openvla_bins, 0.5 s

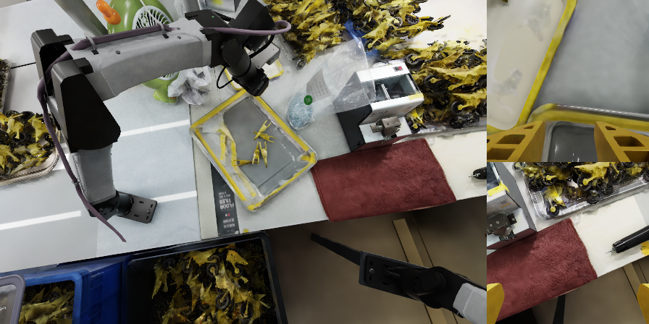R 495 -37 220, 18 -21 96, 97 20 -14, 94. L 36 -242 544, 34 -9 94, 70 69 -19, 34. Camera 540, -7 -26 -96

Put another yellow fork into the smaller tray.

128 128 128 128 128 128 255 138 175 121 113 125 124 95
